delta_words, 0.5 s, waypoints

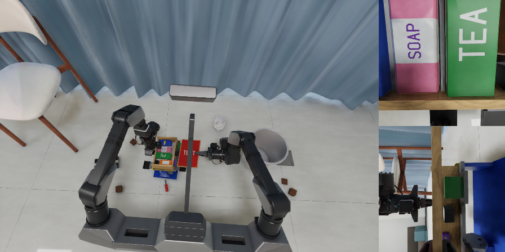R 66 1099 429, -98 17 11, 17 99 -3, 6. L -209 1141 461, 0 100 -2, -12 -2 -99, 0. Camera 1284, 2 87 49, 100 -2 0

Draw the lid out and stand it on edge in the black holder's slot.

R up 3 away 1 tipaway 1 tipleft 1 close 6 L right 7 up 25 away 1 tipaway 0
